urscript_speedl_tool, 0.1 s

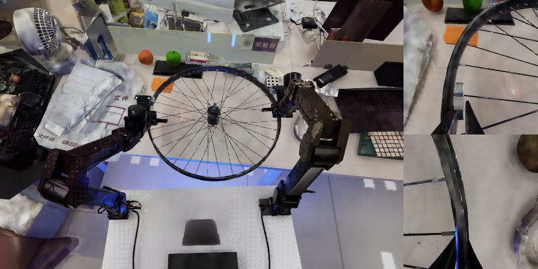R 314 814 524, -1 98 21, 100 0 5, 10. L -218 786 529, 7 56 82, 100 0 -9, 8. Camera 896, -1 88 47, 100 1 0

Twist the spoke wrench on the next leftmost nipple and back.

speedl(in_tool([0.000, 0.000, 0.000, 0.00, 0.00, 0.00]), a=5) # right
rq_move(255) # right
speedl(in_tool([0.001, 0.000, 0.000, -0.01, -0.50, 0.02]), a=5) # left
rq_move(255) # left
